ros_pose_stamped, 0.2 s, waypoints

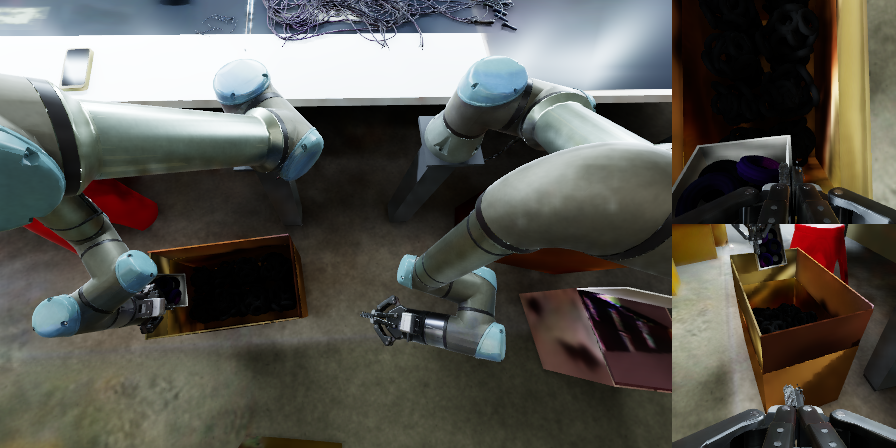R -462 -8 502, 19 76 -62, 97 -24 0, 0. L -416 569 444, 5 -9 -99, -100 -6 -4, 4. Camera -445 103 1296, 30 -4 -95, -4 -100 3
right_pose: {position: {x: -0.4618, y: -0.0076, z: 0.5020}, orientation: {x: -0.708, y: -0.553, z: -0.346, w: 0.268}}
right_gripper: {position: 0.0000}
left_pose: {position: {x: -0.4160, y: 0.5690, z: 0.4442}, orientation: {x: 0.727, y: -0.684, z: 0.049, w: 0.015}}
left_gripper: {position: 0.0040}

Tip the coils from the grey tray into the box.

right_pose: {position: {x: -0.4618, y: -0.0077, z: 0.5018}, orientation: {x: -0.709, y: -0.553, z: -0.347, w: 0.268}}
left_pose: {position: {x: -0.4137, y: 0.5574, z: 0.4149}, orientation: {x: 0.722, y: -0.684, z: -0.066, w: -0.080}}
left_gripper: {position: 0.0001}
